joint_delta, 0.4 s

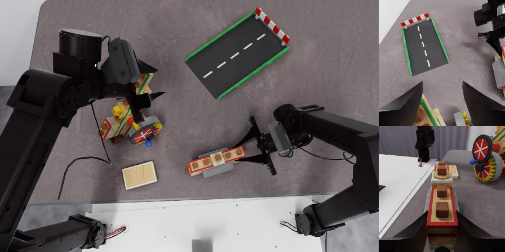R joints 9 103 46 -53 -74 -112, 197 -108 82, -24 94 -26, 97 24 0, 31. L joints -19 86 88 -52 33 48, 335 95 272, 33 -70 -64, -94 -27 -18, 53. Camera 76 32 765, 30 -1 -95, -5 -100 0

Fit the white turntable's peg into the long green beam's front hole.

R500500500500500500469 L651388332704649324501
